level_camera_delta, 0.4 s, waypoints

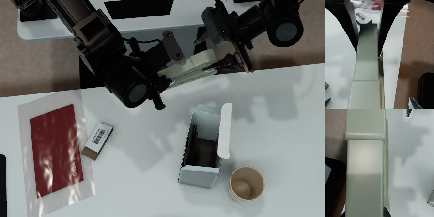R 13 804 407, 64 72 27, 36 3 -93, 25. L 90 765 439, -76 59 -25, -33 -3 94, 66. Camera 951, 0 93 38, 100 0 0

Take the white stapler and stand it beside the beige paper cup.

R500500500500500500475 L491518494500498499499
